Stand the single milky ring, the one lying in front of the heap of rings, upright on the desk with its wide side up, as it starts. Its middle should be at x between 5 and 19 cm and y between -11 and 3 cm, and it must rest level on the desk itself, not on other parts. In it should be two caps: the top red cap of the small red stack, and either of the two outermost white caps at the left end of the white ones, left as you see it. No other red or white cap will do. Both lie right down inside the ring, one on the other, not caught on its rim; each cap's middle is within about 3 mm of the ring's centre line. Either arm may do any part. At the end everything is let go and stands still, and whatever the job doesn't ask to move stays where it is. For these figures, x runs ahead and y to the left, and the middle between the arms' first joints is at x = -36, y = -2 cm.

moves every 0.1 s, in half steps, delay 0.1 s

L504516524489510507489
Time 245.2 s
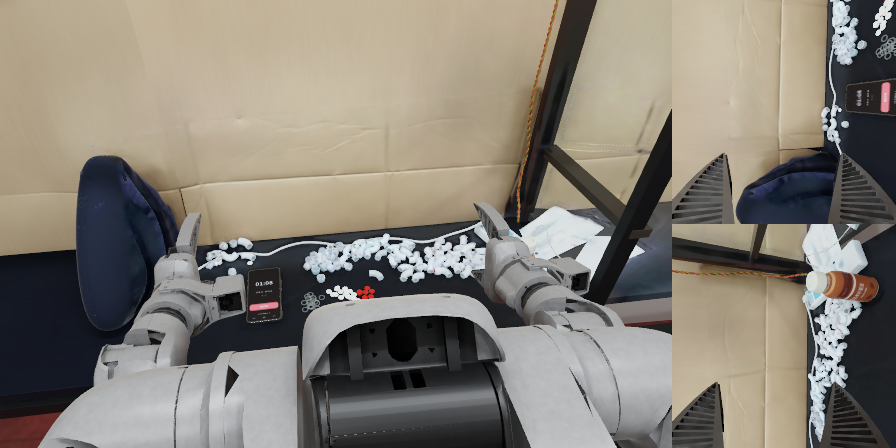C540 R561648412494538592503592462119e539650262 L435643405490534594503594467119e459656255

L508534549479520514489
L517524566481524517485e364552624
L521522566481524519490e349524617
L521532560479524518485
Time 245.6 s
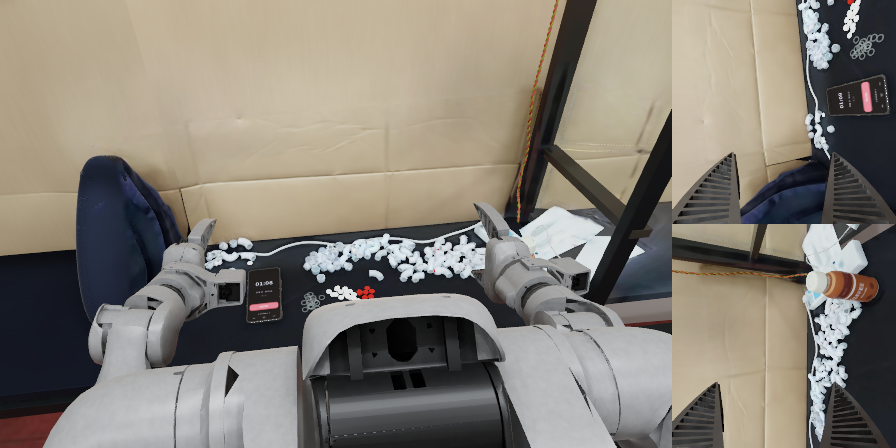C540 R561648412494538592503592462119e539650262 L439652414500549587488587451097e438660272

L524534558479524518490
L522548552474526522485e253358605
L520556552472526526489e304342623
L516554549472526528485e361348632
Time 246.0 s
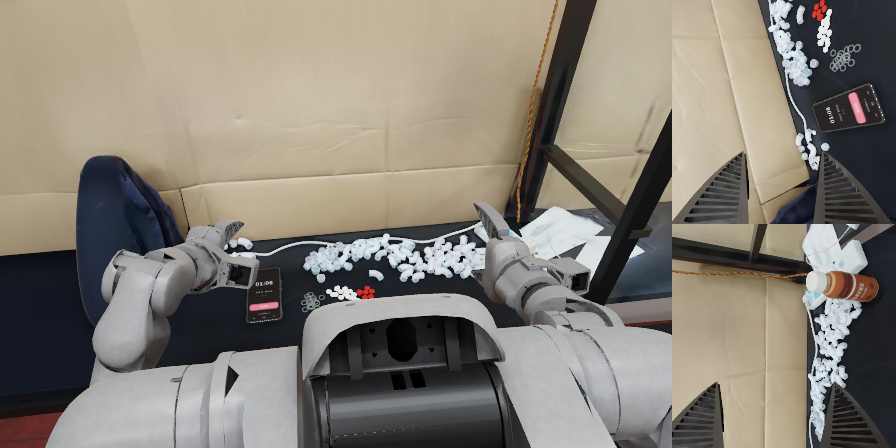C540 R561648412494538592503592462119e539650262 L448662423511563577471576442075e403646291

L510540549476522526490e416368628
L514528549480520523485
L518522550480520521489
L524520548481522519485e491406616
